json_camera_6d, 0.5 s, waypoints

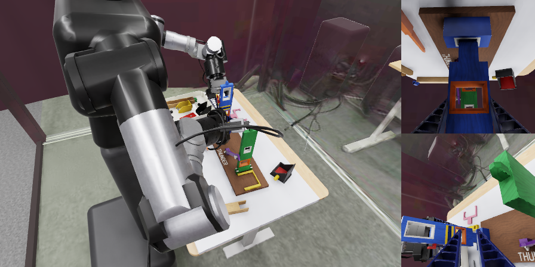R 116 -39 852, 63 -22 75, 19 97 13, 21. L 104 -104 1043, 21 98 4, 96 -21 20, 52. Camera 821, 0 -69 -72
{"right": {"position": [0.116, -0.039, 0.852], "rotation": [0.757, -0.058, -0.651, 0.186, 0.974, 0.128], "gripper": 0.021}, "left": {"position": [0.104, -0.104, 1.043], "rotation": [-0.207, 0.006, 0.978, 0.956, -0.211, 0.203], "gripper": 0.052}}

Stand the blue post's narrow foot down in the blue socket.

{"right": {"position": [0.116, -0.039, 0.852], "rotation": [0.757, -0.058, -0.651, 0.185, 0.974, 0.128], "gripper": 0.021}, "left": {"position": [0.103, -0.097, 1.051], "rotation": [-0.207, 0.006, 0.978, 0.957, -0.208, 0.203], "gripper": 0.012}}
